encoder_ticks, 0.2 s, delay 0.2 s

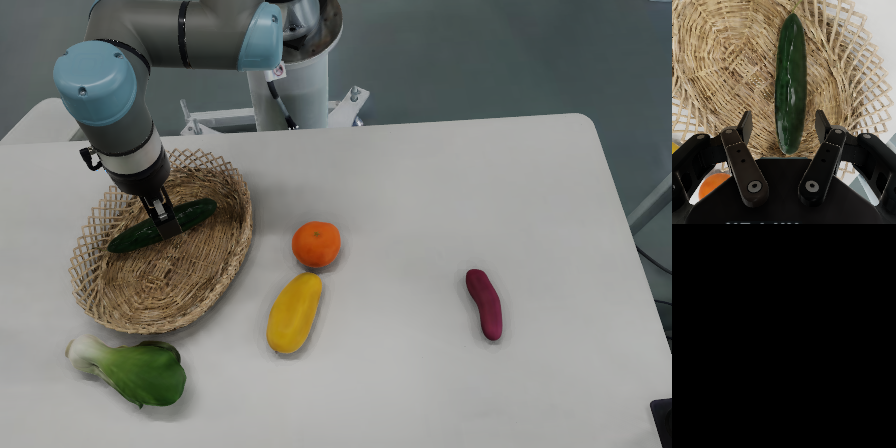R joints 112 -101 -116 -54 90 61, 510 60 90, 0 0 -100, -62 -78 0, 68. Camera 789 446 869, -42 -17 -89, -40 92 2
3323,904,733,1437,3067,2737,68

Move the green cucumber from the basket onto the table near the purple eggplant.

3316,880,715,1478,3066,2729,68
